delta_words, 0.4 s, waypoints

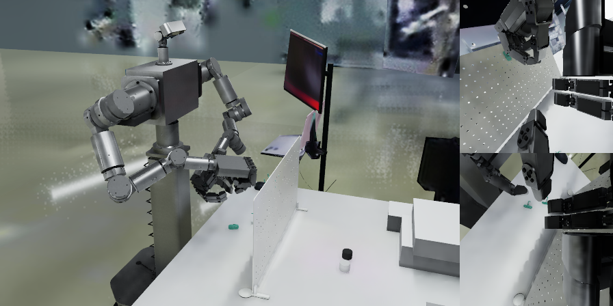R 20 760 1685, -9 98 20, -83 -18 53, 18, tips -109 -56 139, -104 -73 136, -81 -90 136, -51 -80 42, -35 -101 42. L -12 826 1771, 85 18 -49, -48 -11 -87, 42, tips -108 56 142, -118 98 142, -94 116 143, -46 83 42, -29 104 40. Camera 1015, 0 34 94, 100 0 0

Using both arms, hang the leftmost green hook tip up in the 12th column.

R left 69 down 62 near 81 tipnear 3 ccw 10 tipleft 8 close 2r500500499l500500499 L left 7 down 83 away 6 tipnear 2 ccw 22 tipleft 16 close 2t500500500i500500500m500500500r500500499
